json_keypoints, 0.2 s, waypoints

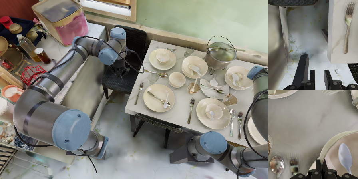R 278 -779 162, -4 -15 -99, -26 -95 15, 3. L 375 149 233, -14 4 -99, -27 -96 0, 19. Camera -177 30 1049, 49 2 -87, 5 -100 0
{"right": {"points": [283.0, -761.4, 280.9, 281.3, -767.7, 160.5, 275.1, -790.0, 164.0]}, "left": {"points": [391.6, 145.1, 351.6, 370.0, 130.9, 232.8, 380.4, 168.1, 232.7]}}

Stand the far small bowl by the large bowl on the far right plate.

{"right": {"points": [207.2, -759.8, 280.7, 205.0, -767.8, 160.6, 199.7, -786.9, 163.6]}, "left": {"points": [391.4, 145.1, 351.5, 369.8, 130.6, 232.8, 380.3, 168.2, 232.7]}}
